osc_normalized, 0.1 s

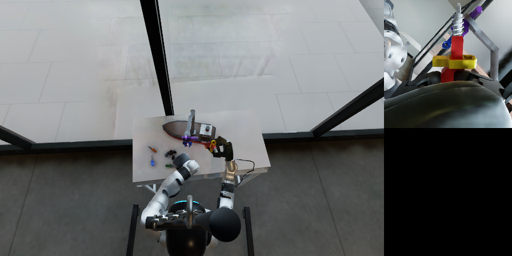R 333 -108 243, 8 97 25, 70 -23 68, 16, tips -28 74 131, -23 91 128, -57 44 58. L 295 3 18, -4 -28 -96, 87 46 -17, 24, tips 23 62 121, 23 90 125, 50 34 46. Camera 26 -8 1100, 42 -2 -91, -2 -100 1

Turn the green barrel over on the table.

[0.000, 0.000, 0.000, 0.000, 0.000, 0.000, 1.00, 0.000, 0.000, 0.000, 0.000, 0.000, 0.000, 0.000, 0.000, 0.000, -0.002, -0.001, 0.003, 0.000, 0.000, 0.000, 1.00, 0.000, 0.000, 0.000, 0.000, 0.000, 0.000, 0.000, 0.000, 0.000]
